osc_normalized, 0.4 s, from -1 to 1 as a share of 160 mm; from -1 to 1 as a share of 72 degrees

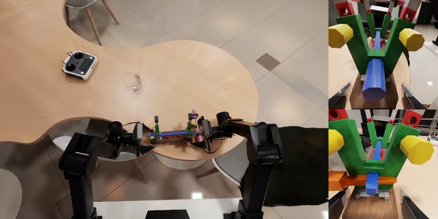R 354 -118 48, -6 100 -7, 100 6 0, 69. L 343 47 44, 3 -99 -11, -100 -3 2, 69. Camera 48 6 877, 48 -1 -88, -3 -100 -1

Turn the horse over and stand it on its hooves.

[0.000, 0.000, 0.000, 0.000, 0.000, 0.000, -0.59, 0.001, -0.002, -0.002, 0.000, 0.000, 0.000, -0.60]
